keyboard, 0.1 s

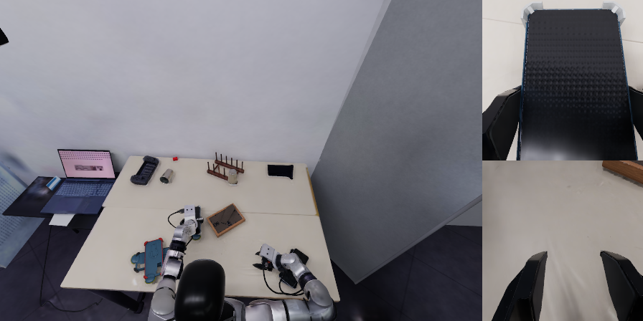R 88 954 335, -78 58 24, 31 2 95, 44. L -229 997 547, -11 73 67, 99 1 15, 79. Camera 1036, 2 71 70, 100 -2 0

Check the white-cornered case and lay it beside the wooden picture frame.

L> a1 f3 w1 x15
